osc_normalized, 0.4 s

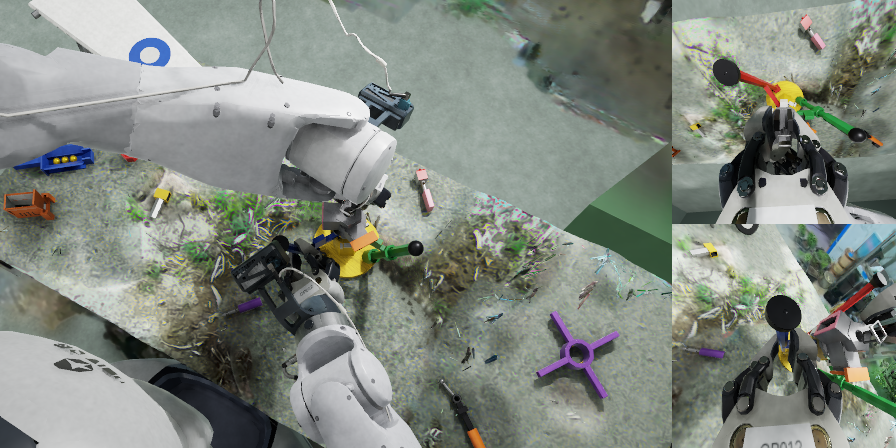R 386 -38 105, 63 63 -46, 78 -49 39, 12. L 490 -79 162, 27 -1 -96, -5 -100 0, 24. Camera 176 -213 956, 30 17 -94, 48 -88 0

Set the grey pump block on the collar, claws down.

[0.000, 0.000, 0.000, 0.000, 0.000, 0.000, 1.00, -0.003, -0.009, -0.034, 0.016, 0.007, -0.002, 1.00]
